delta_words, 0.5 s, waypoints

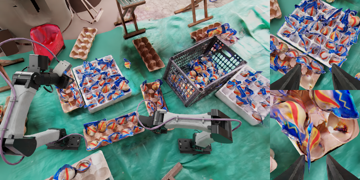R 163 872 218, 19 96 20, 96 -14 -25, 32. L -344 675 425, 31 80 51, 85 0 -52, 46. Camera 966, 2 88 47, 100 -2 0

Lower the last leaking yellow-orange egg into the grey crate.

R left 3 down 15 away 5 ccw 1 tipleft 2 close 1 L right 0 open 1
